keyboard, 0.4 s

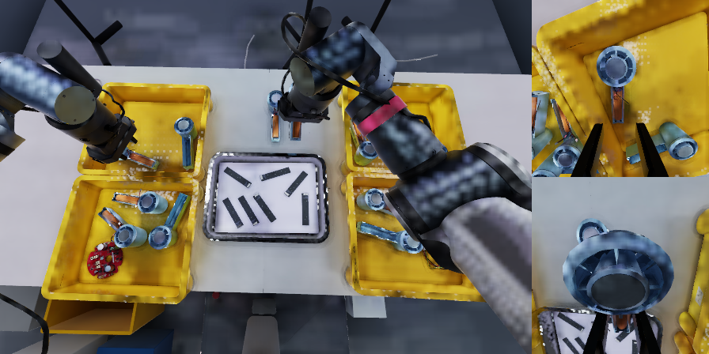R 85 514 323, -9 98 18, 100 9 -2, 26. L -375 523 236, -10 99 3, 35 0 94, 38. Camera 622, 0 96 28, 100 0 0

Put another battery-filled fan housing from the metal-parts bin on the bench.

R> x26 L> r1 q1 l1
